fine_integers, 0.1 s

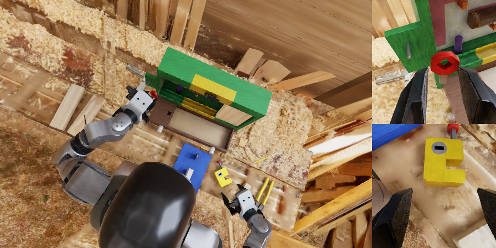R 168 -261 40, 45 57 -69, 80 -59 3, 64. L 295 150 175, 89 -12 -43, -19 -97 -12, 28. Camera 71 32 857, 28 -3 -96, 46 -87 16
16821,-26069,4030,-23319,-11936,-10166,6378,29541,14981,17485,-26335,3575,-16706,2776

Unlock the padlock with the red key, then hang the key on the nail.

16338,-26340,4342,-23321,-12028,-9965,6512,29405,16192,17774,-26690,1747,-16266,8
